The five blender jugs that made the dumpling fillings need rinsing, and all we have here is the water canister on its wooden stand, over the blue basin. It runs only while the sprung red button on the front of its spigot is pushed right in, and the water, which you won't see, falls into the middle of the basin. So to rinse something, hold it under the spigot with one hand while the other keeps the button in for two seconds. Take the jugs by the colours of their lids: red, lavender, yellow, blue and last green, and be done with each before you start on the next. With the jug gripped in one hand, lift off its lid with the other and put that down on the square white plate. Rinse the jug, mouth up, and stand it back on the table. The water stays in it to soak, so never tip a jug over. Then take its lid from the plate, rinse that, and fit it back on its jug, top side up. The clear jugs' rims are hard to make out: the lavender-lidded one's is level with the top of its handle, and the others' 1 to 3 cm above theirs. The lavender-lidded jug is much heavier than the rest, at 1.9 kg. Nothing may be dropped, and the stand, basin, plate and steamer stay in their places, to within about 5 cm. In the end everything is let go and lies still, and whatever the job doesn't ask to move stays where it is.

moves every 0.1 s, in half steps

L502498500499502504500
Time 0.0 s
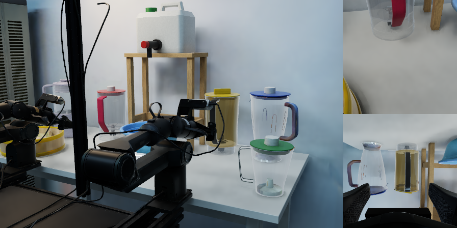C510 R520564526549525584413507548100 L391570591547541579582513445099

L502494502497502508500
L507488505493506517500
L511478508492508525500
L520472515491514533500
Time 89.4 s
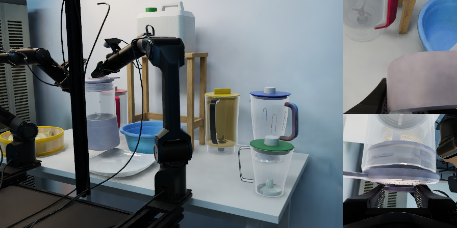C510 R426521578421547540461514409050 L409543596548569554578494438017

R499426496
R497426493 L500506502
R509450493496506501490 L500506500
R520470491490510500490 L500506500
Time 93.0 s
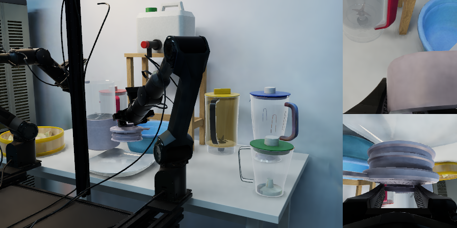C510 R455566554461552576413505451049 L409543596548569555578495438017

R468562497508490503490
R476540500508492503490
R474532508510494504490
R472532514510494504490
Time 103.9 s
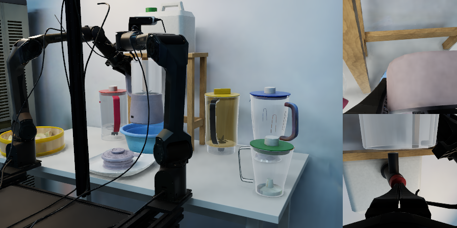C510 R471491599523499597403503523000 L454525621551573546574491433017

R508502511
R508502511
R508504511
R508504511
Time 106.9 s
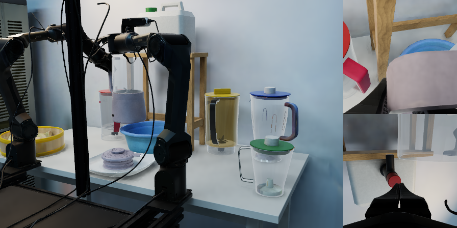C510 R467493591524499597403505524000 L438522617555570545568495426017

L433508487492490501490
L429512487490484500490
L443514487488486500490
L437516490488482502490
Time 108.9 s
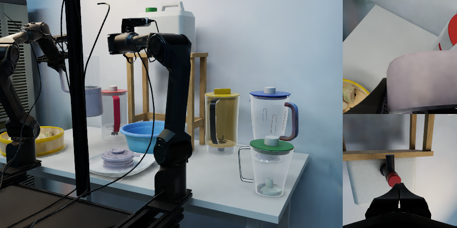C510 R467493591524499597403505524000 L380521626509571570600491496017

L445526554496474501490
L448526559496476501490
L449526567496476499490
L460524561496480499490
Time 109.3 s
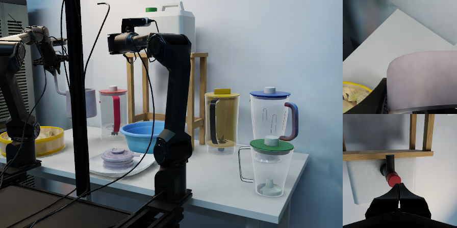C510 R467493591524499597403505524000 L372525633500572569599491509017

L459522568498480500490
L456520576502482500490
L461514567502484500490
L459518566504484501490
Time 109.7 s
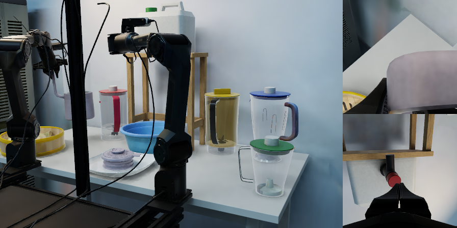C510 R467493591524499597403505524000 L367530643494573569598491518017

L457522568504484503490
L452528563504486503490
L448532559502488502490
L446534550501490504490
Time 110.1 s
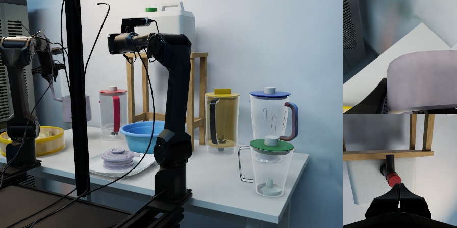C510 R467493591524499597403505524000 L360535651490572568596490525017

L447536542501490504490
L452538535501492504490
L455542531502492502490
L464544525502494502490
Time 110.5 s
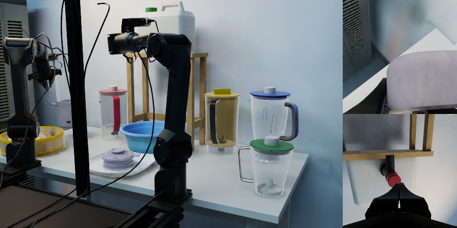C510 R467493591524499597403505524000 L353542656486572568595491529017

L469548519
L480548513
L489546508
L495542505
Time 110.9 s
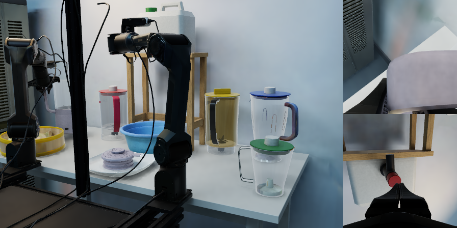C510 R467493591524499597403505524000 L350550657485572567595492530017

L497536506
L497522506
L497516506
L497514506500500502490
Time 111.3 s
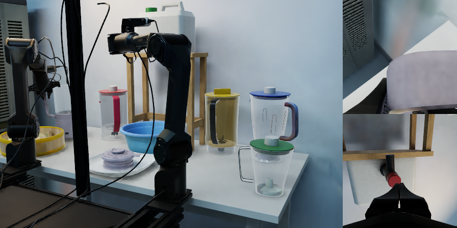C510 R467493591524499597403505524000 L350555657485573567595492530017

L497514504
L497516504
L498518502496500501490
L496524499494500501490
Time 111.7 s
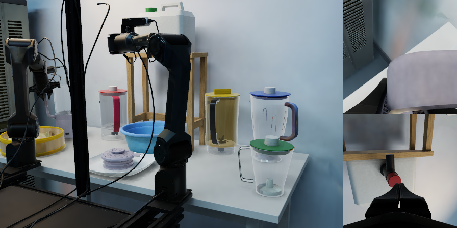C510 R467493591524499597403505524000 L350556658485572568595491531017

L496524497492500501490
L496524497493502503490
L498524498493502503490
L498524498491502503490
L498524498491502503490
L498524498491502503490
L498522498494500501490
L498522498494500501490
L496520497494500501490
L499518496494502501490
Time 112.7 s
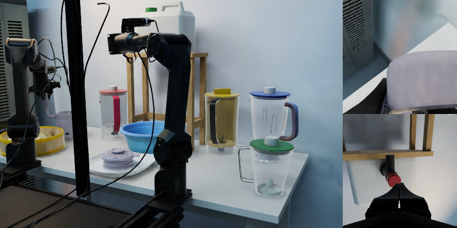C510 R467493591524499597403505524000 L350556658485572568595491531017

L499518496494502501490
L499518496494502501490
L499516496
L499516496
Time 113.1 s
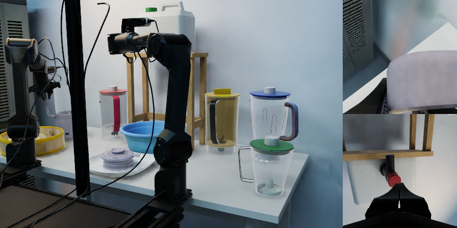C510 R467493591524499597403505524000 L350556658485572568595492530017

L499516496
L499514496
L499514496
L499514496
L499512496
L499512496
L499512496
L499510496
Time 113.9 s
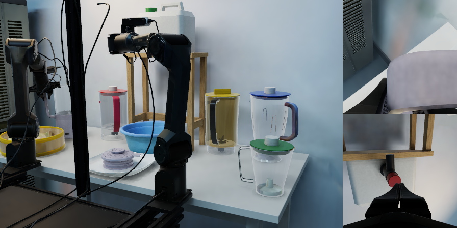C510 R467493591524499597403505524000 L350556658485572568595491530017

L499510496
L499510496
L501510496
L501508496
L501508496
L501508496
L501508496
L501508496
L500506498
L500506498
L500506498
L500506498
L500506498
L500506498
L500504498
L500506498
L500506498
L500504498
L500504498
L500504498498500500527
L500504498498500500527
L499506496495502503520
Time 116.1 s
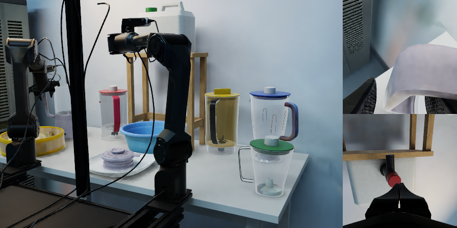C510 R467493591524499597403505524000 L349555660485570570593485535041

L502510488490510511500
L507504479490510511500
L509496471490510511500
L510484459491508509500
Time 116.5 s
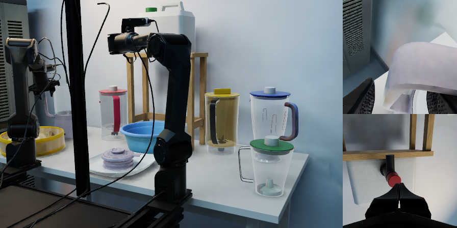C510 R467493591524499597403505524000 L350553659485569571593486533042

L512478447491506507500
L520480436489510506500
L525490429487512506500
L544514424485520506500
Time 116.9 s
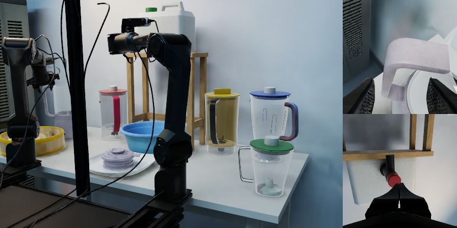C510 R467493591524499597403505524000 L352545653486567573594487530042

L563540421481526503500
L571554422480530501500
L576558429482530499500
L579558434484530498500
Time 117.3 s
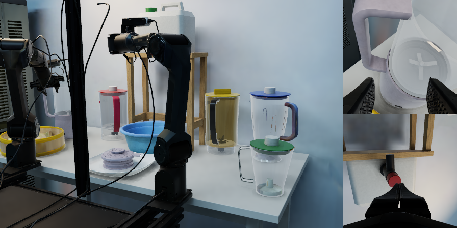C510 R467493591524499597403505524000 L363548644496569572597486518042

L581560434486530496500
L561548449490524498500
L560546451492526499500
L567548448492526499500
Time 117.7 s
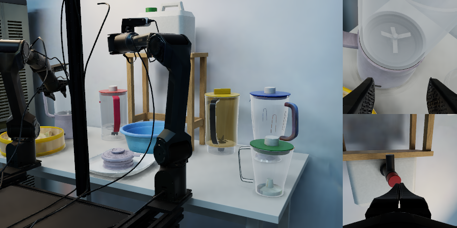C510 R467493591524499597403505524000 L374552639507569572598482507042

L578552441492530499500
L560546451492524499500
L559546449494524501500
L563548445494528501500
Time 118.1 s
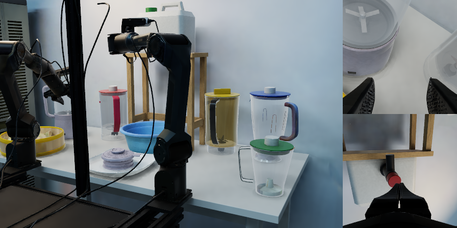C510 R467493591524499597403505524000 L385556633518568571598479496042

L572552439494530499500
L557546448494526501500
L555546444495526503505
L560546439495528503505
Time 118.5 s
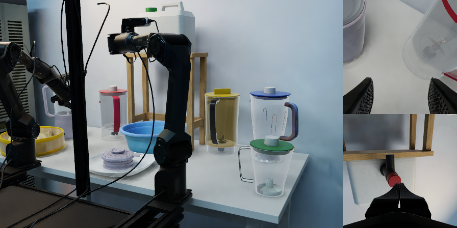C510 R467493591524499597403505524000 L395560628528566570596476484046

L569550432495532505500
L551546443495526505500
L550544439497528508500
L553546433499532508500
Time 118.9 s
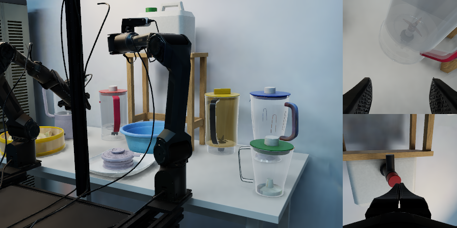C510 R467493591524499597403505524000 L405563621537565567593476472047

L560548424498536510500
L542544438498530510500
L541542436500530512508
L545544430502534512508
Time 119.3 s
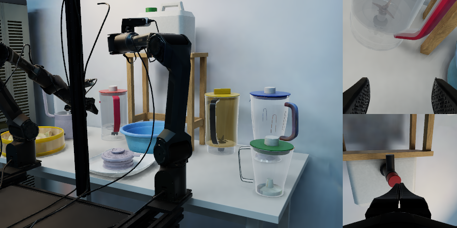C510 R467493591524499597403505524000 L415567613545563563588478458052

L549544423502538514500
L547546418504538515500
L548546416504540515500
L543546420504538515500
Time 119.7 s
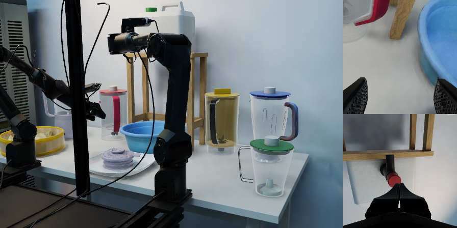C510 R467493591524499597403505524000 L424569604554561558581482444054

L539548417503536517507
L538550415505536517507
L534550414505536517500
L530548412506534515505
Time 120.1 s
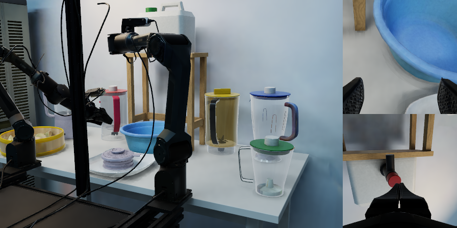C510 R467493591524499597403505524000 L434571592563559550568487428062

L528546409506534515505
L521544416503530517500
L517542416505528517500
L518540412505526517500
